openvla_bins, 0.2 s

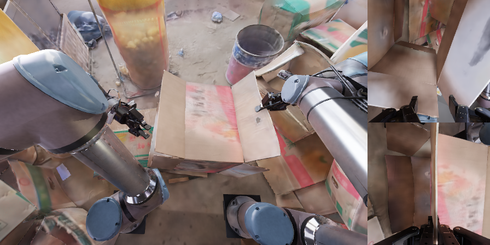R 315 -58 629, -59 31 74, -80 -29 -52, 4. L -154 41 631, 82 54 -18, 27 -65 -71, 55. Camera 945, -1 -42 -91

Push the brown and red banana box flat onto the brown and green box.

128 128 128 128 128 128 0 128 120 125 132 128 127 160
